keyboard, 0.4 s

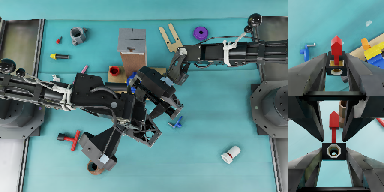R -23 602 102, -56 49 -67, -76 1 64, 27. L -39 588 81, 0 100 0, -77 0 64, 22. Camera 784, -2 96 26, 100 2 0

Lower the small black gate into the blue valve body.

R> x27 L> d1 s1
